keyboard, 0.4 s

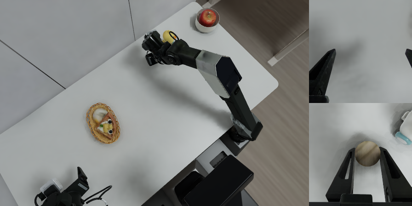R 2 801 442, -25 83 49, 90 1 43, 30. L -298 707 -83, -47 71 53, 75 0 67, 91. Camera 839, 0 97 26, 100 0 0

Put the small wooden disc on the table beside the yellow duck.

R> a2 f8 w1 x30
